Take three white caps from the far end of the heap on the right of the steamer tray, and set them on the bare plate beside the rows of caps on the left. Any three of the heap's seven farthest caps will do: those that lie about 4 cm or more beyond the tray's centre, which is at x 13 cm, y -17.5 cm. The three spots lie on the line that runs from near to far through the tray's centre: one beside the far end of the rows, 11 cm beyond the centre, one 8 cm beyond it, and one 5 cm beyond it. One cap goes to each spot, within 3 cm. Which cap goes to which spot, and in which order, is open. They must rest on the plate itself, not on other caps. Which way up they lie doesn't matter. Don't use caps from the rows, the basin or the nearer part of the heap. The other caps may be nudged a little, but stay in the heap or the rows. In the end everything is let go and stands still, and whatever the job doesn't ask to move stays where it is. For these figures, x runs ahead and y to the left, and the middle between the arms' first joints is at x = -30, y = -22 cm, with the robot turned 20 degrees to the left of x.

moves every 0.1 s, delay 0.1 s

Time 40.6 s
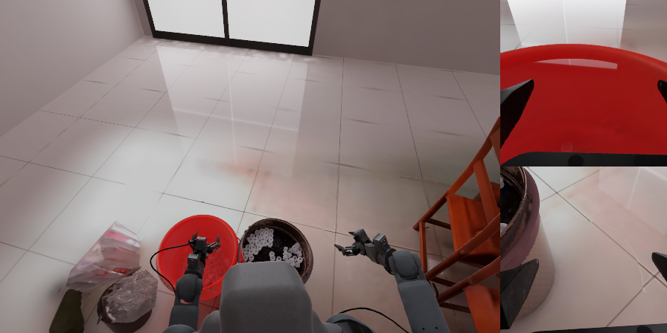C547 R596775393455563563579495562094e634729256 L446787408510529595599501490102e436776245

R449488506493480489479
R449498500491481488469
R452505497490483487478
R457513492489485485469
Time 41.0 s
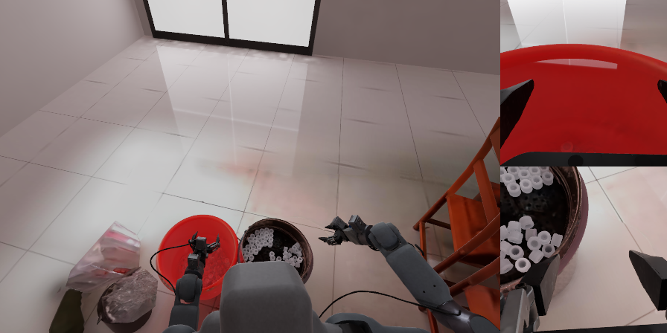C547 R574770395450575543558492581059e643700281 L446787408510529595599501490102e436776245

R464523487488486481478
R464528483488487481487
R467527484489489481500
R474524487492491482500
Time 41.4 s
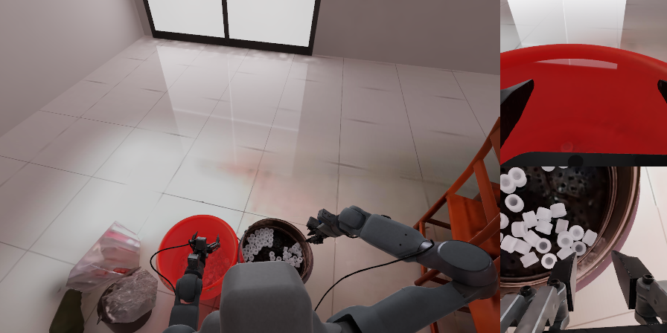C547 R559778391466591522540493592033e630661313 L446787408510529595599501490102e436776245

R479522488494493483500e444469553
R485518490495495484500e443470544
R491515492497495485500
R497510495498498492500
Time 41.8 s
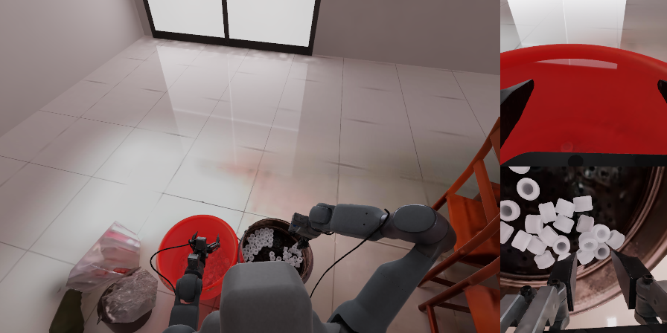C547 R551786387488599512530492595033e610650333 L446787408510529595599501490102e436776245

R498503499e488495506
Re493495502
R501500502
hold
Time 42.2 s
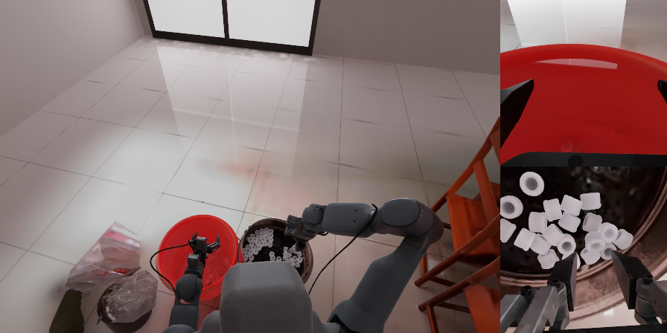C547 R550787386492599510528492596033e604648337 L446787408510529595599501490102e436776245

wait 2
R501508503
R501516504
R501520502e481500514
R500520503e476497515
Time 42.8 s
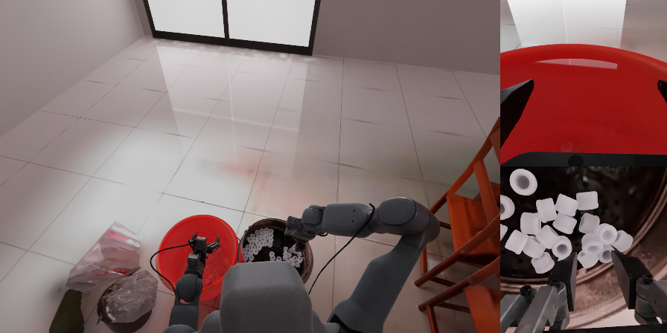C547 R550791387491599511528492596033e603650339 L446787408510529595599501490102e436776245

R503517503
R502516501
R500512501e486500509
R499509501e483497508
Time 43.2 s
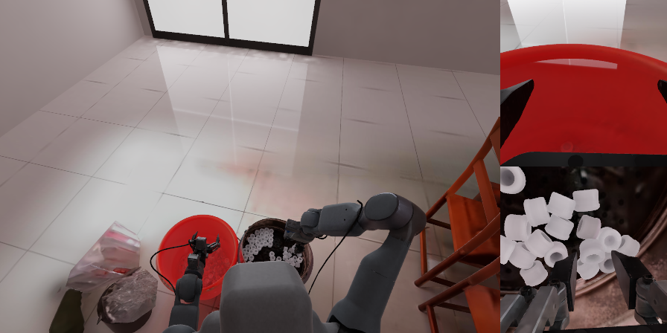C547 R550798387492599510528492596033e596650343 L446787408510529595599501490102e436776245

R502504502501499499477
R502501501501500499477
R501500499500500500485
R500500498499500500492e490494501
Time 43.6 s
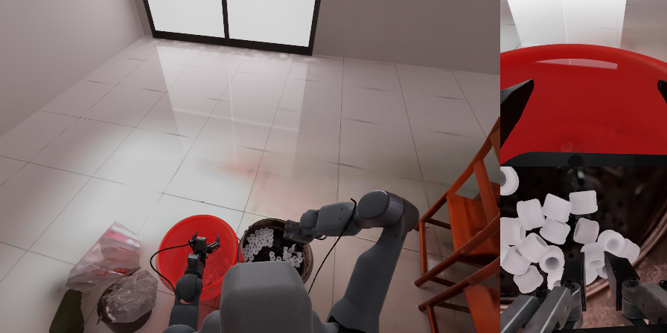C547 R550800388492599512528491596018e592649345 L446787408510529595599501490102e436776245

R500495498499500500492e489490499
R501489498500500500492
R502481497
R502475495
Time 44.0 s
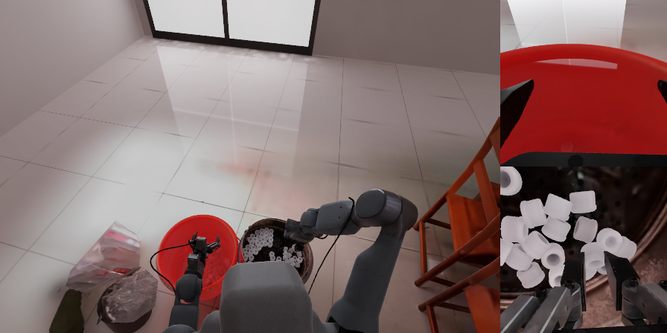C547 R550796388492599511528491596018e590646344 L446787408510529595599501490102e436776245

R501483497
R501495499e495494497
R501501497e495497501
R500500498
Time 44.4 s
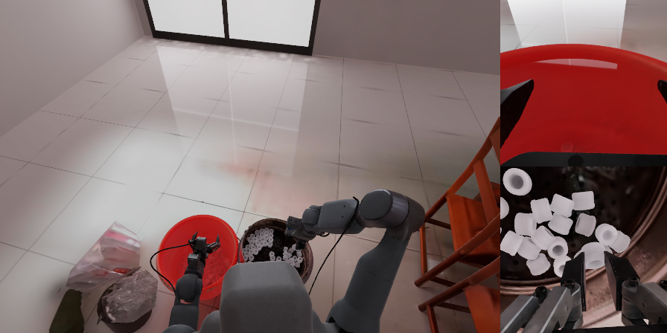C547 R551791387492599512528491595018e590642340 L446787408510529595599501490102e436776245

R500500498
R500500498
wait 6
R487498514500493495490
R474497529499486491490
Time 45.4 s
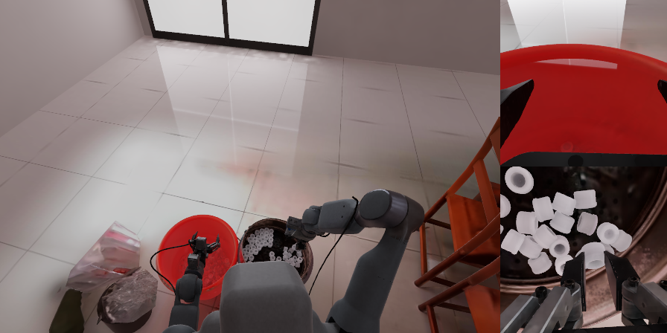C547 R550791387493599510527492596018e587642341 L446787408510529595599501490102e436776245

R466496538500484490490
R469497536501485490490
R471502531501484490490
R474506529500484490490e466520518
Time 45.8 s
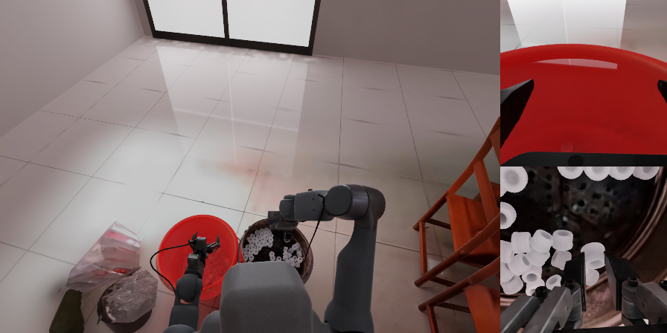C547 R538790399506599509502491600018e568644349 L446787408510529595599501490102e436776245

R482513524499485490490e476526518
R486518520500485491490
R493518512500490494490
R498516506500495497490e503519510
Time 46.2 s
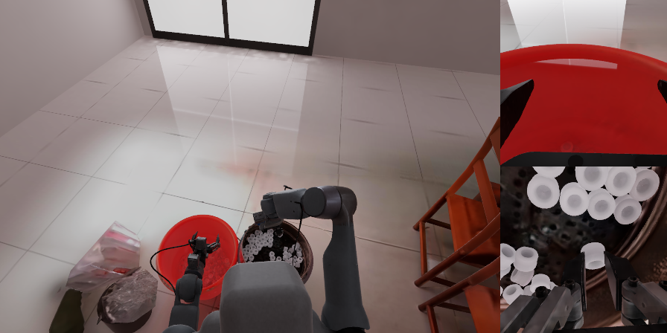C547 R531796407517598511479493597018e556652355 L446787408510529595599501490102e436776245

R503510505e515516508
R498507500
R498502501500500501514
R500501502500500500512
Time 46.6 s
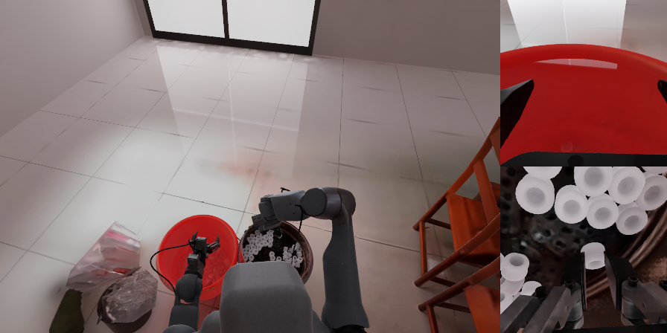C547 R532799408519598511476493597019e558657358 L446787408510529595599501490102e436776245

R500500502500500500508e508505502
Re507504502
R498501501
R498500501
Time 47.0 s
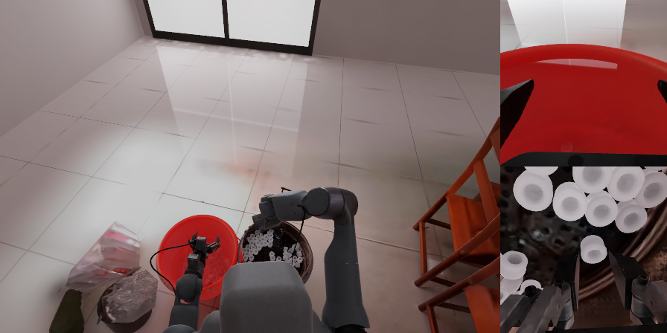C547 R532799408519598511475494597028e560657358 L446787408510529595599501490102e436776245

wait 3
R504486493500499501500
R510471485499498502500
R519473480497495505500
R526484476495493507500e547483482
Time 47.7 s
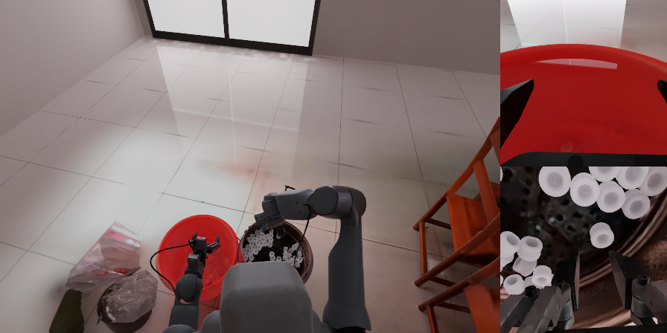C547 R534792405516598511473494596028e565652355 L446787408510529595599501490102e436776245

R532495473494494507500e551493484
R528500474495494508500
R522506479495493507500
R518512484495493507500
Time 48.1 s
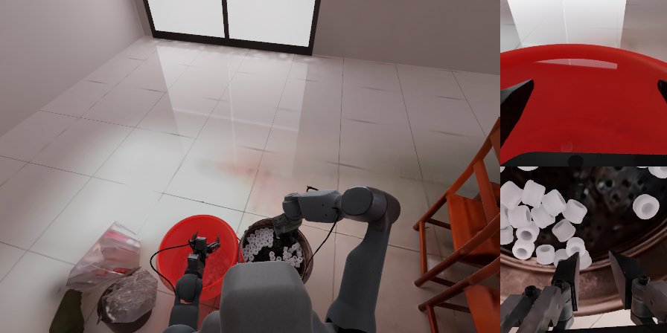C547 R546790396504600505464497593028e582648349 L446787408510529595599501490102e436776245

R510508492497496504500
R505504496
hold
hold
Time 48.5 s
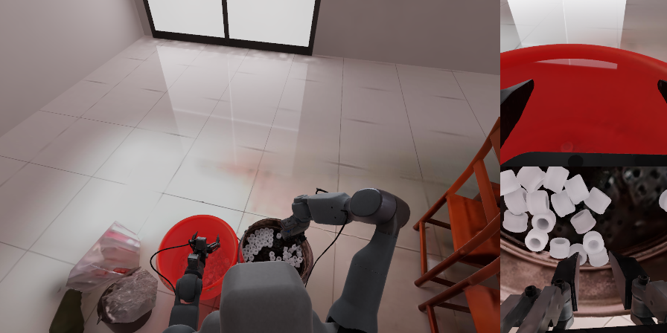C547 R549793393499600501460499592028e588650348 L446787408510529595599501490102e436776245

R499512500500509500500
R498523501500518500500
R500523500500512500500
R500517502501503500500
R500511502
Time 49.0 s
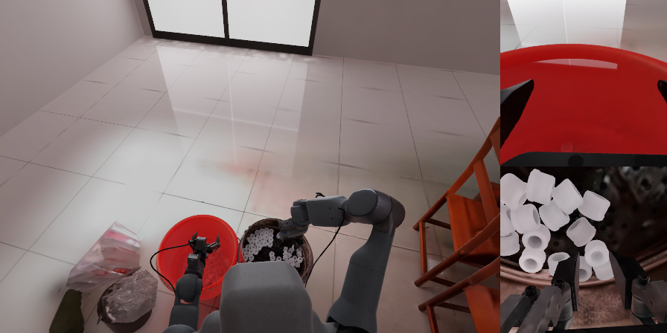C547 R549800393500600501474499597028e588655350 L446787408510529595599501490102e436776245

R501508501
R501504502500500500481
R501501502500500500481
R500500502500500500487
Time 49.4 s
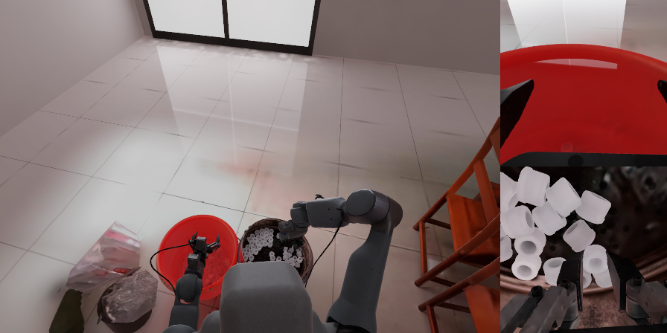C547 R549803393499600501475499597020e588657351 L446787408510529595599501490102e436776245

R500500501500500500492
R500495501500500500492
R500490501500500500492
R500480501
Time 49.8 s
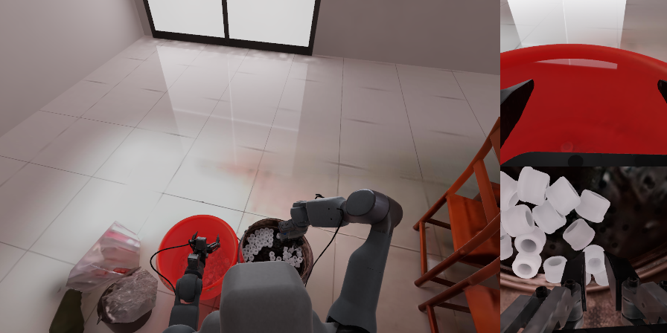C547 R549801393500600501475499597018e588656351 L446787408510529595599501490102e436776245

R500474500
R500483501
R500495500
hold
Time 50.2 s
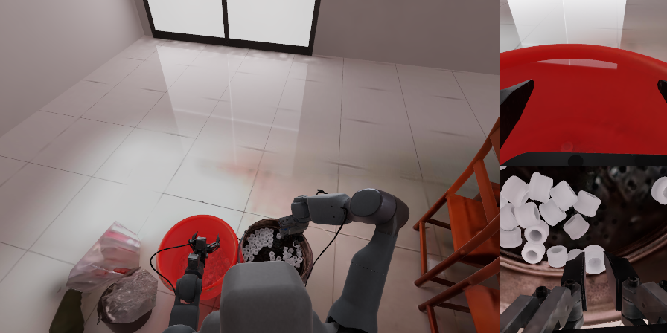C547 R549794394500600502474498597018e588651348 L446787408510529595599501490102e436776245

hold
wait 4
R479495509501498500490
R457490517502497499490
R451495521504496499490
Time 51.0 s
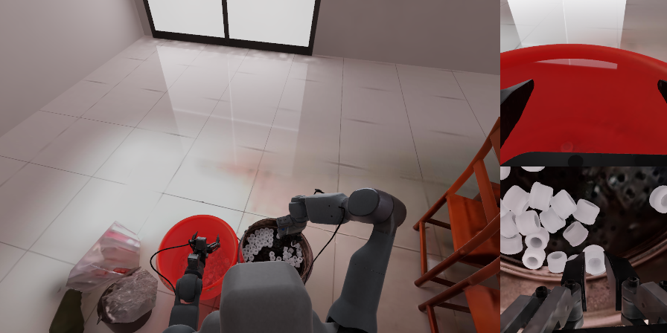C547 R544793394500600502473499596018e585652349 L446787408510529595599501490102e436776245

R459504519504496500490
R477516511502497500490
R489521508502498500490e496521512
R498516504e504517507
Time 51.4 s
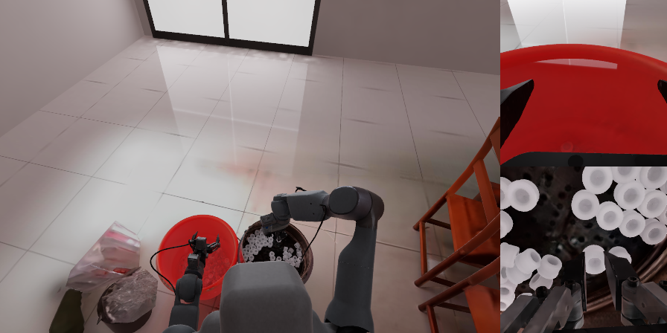C547 R530796400501600506469495595018e575655354 L446787408510529595599501490102e436776245

R498508502
R499501504501500500514
R499500503501500500512
R499499502500499500509
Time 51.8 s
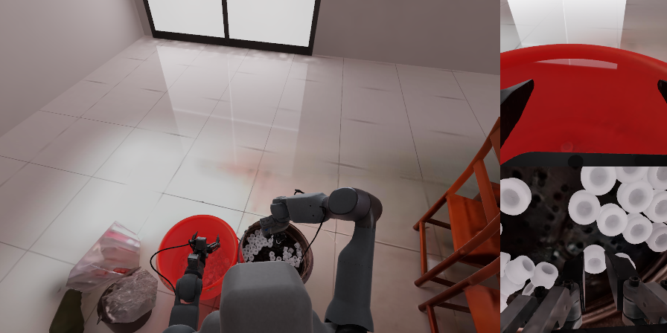C547 R530799400501600506469495595023e576659356 L446787408510529595599501490102e436776245

R499499502
R499500502
hold
hold
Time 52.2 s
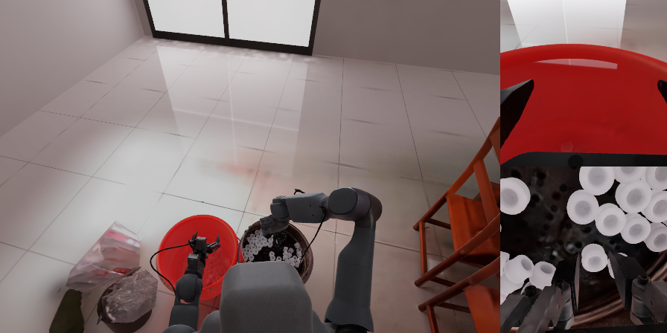C547 R530799400501600506468495595028e576658356 L446787408510529595599501490102e436776245

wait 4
R501491499
R502482496500498500500
R505478493501488500500
R507480490502478501500
R510485486501475501500e518485486
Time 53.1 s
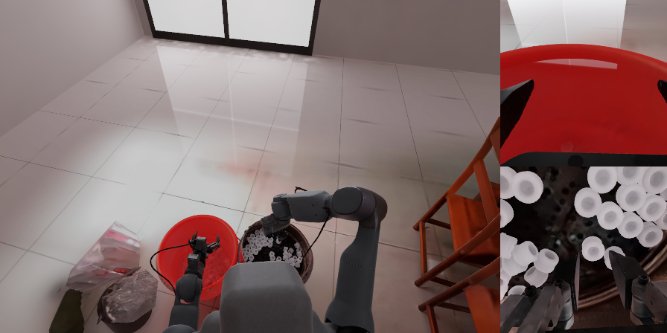C547 R530793400499600508456493589028e578653353 L446787408510529595599501490102e436776245

R512488484501476500500e520488486
R511492483501476501495
R511494483501476501495
R512499484501476500500
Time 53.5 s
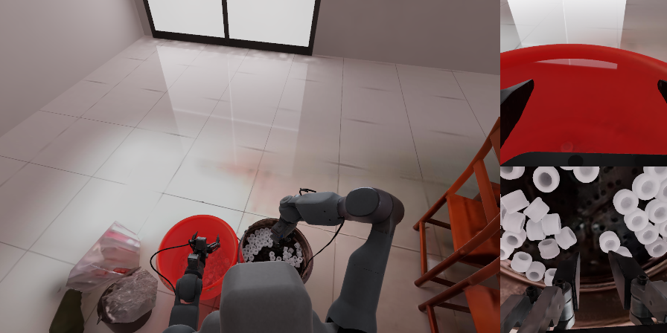C547 R535788395495599509426490566026e585648348 L446787408510529595599501490102e436776245

R511502484501476501500
R508506488501476501500
R505509492501476501500
R501506495500487501500
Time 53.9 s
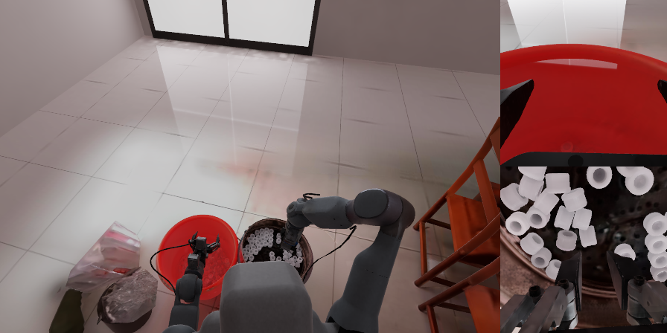C547 R539789391491599509407488534024e589646345 L446787408510529595599501490102e436776245

R502503496
R500500498
hold
hold
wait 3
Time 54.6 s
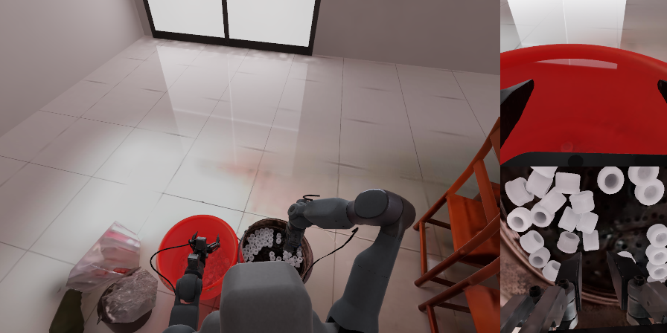C547 R539791390490599508405488528024e589647345 L446787408510529595599501490102e436776245

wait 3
R499511501
R498523501
R499524501
R500517502
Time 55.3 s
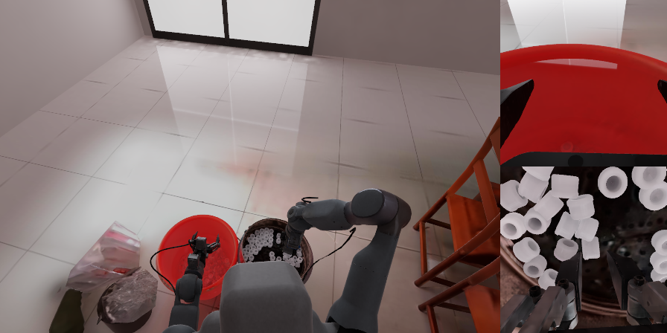C547 R538796389489599508405488528024e588650347 L446787408510529595599501490102e436776245

R500511504
R500509503
R500505502501500499484
R500501502501500499484
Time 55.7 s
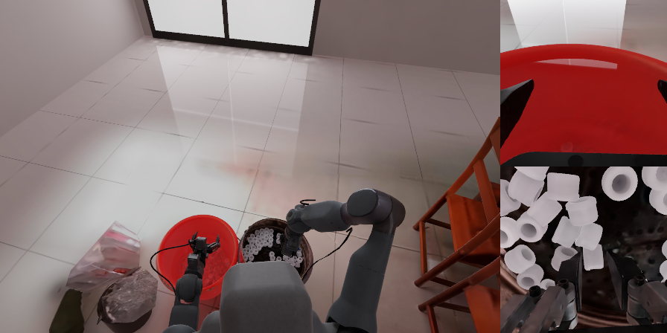C547 R538800390490599508405488528021e587653350 L446787408510529595599501490102e436776245

R500500501500499500490
R500500501500499500492
R501495501500500500492
R501490501500500500492
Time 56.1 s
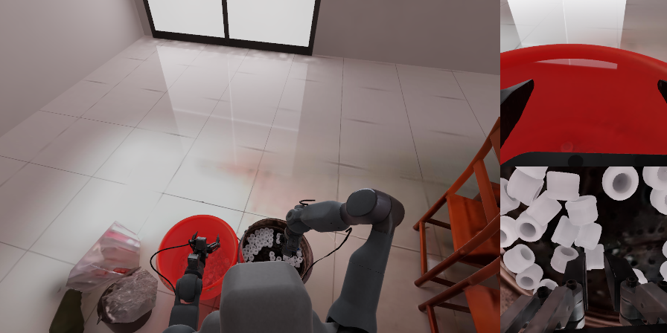C547 R538800390490599508405488528016e587652349 L446787408510529595599501490102e436776245

R502480500
R503474498
R502483499
R501495500
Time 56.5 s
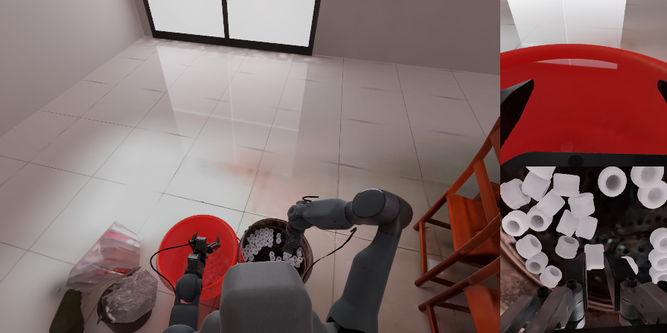C547 R539792390490599508405488528016e589648346 L446787408510529595599501490102e436776245

hold
hold
hold
R490497502503490499490
R479493506505480500490
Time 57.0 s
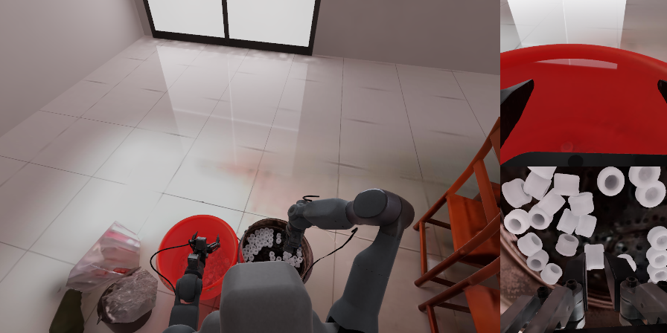C547 R539792390490599509404488525016e588647346 L446787408510529595599501490102e436776245

R474498505506477501490
R479505506506477501490
R486513501505477500490
R491516502505477500490
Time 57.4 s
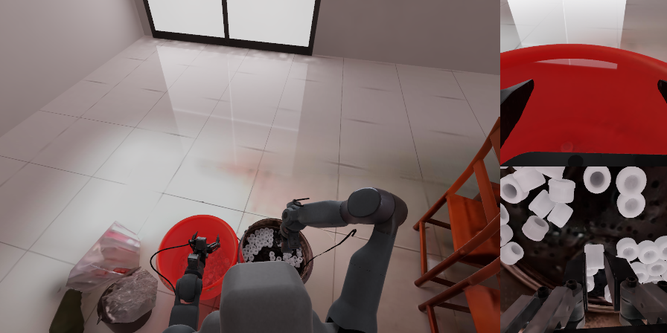C547 R530792392486598514401487490016e585648347 L446787408510529595599501490102e436776245

R495515500504483500490
R498512500502490500490e503510505
R498508501501495500490e503508504
R497505501
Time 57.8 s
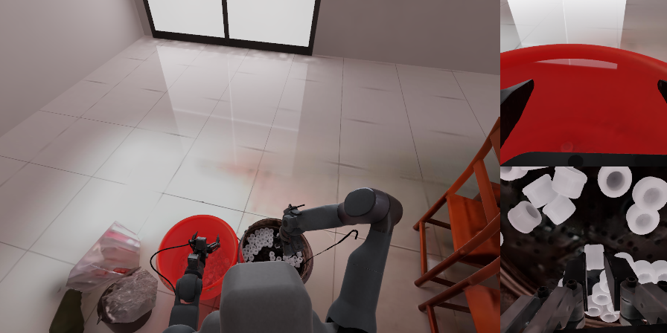C547 R529797392483597515406488469016e585651350 L446787408510529595599501490102e436776245

R497502502501500501514
R498500503501500501511
R499500501500500500507
hold
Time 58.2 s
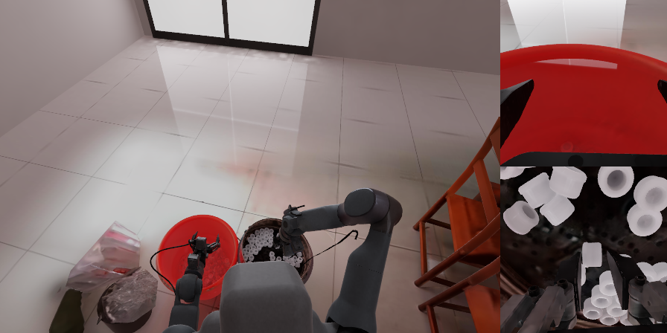C547 R528798393482597515406488468025e585652350 L446787408510529595599501490102e436776245

hold
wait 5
R503484497
R507469494
R509461494501500500521
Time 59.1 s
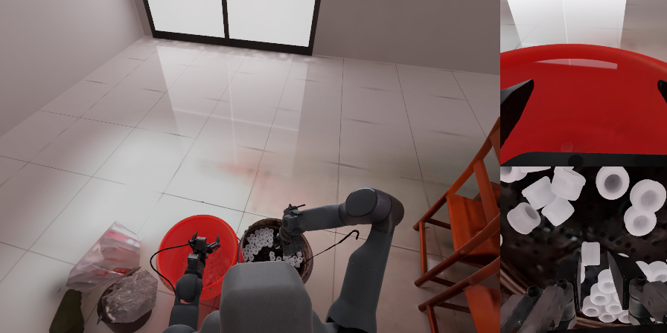C547 R529794392483597515406488468026e586650348 L446787408510529595599501490102e436776245

R511464492500500500521
R513467491500500500535
R514468491500500500524
R514472490500500500527
